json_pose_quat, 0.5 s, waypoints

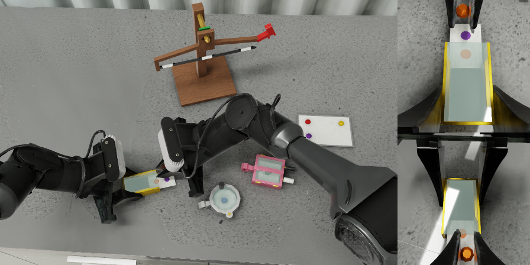R 267 103 49, -19 70 -68, 96 29 2, 10. L 240 175 20, 18 -59 -79, -95 -30 1, 40. Camera -1 -5 715, 46 7 -88, 6 -100 -4
{"right": {"position": [0.267, 0.103, 0.049], "rotation": [0.313, -0.544, -0.739, -0.246], "gripper": 0.010}, "left": {"position": [0.240, 0.175, 0.020], "rotation": [0.196, 0.762, -0.560, 0.259], "gripper": 0.040}}

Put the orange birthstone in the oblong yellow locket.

{"right": {"position": [0.265, 0.107, 0.026], "rotation": [0.311, -0.545, -0.741, -0.239], "gripper": 0.000}, "left": {"gripper": 0.000}}
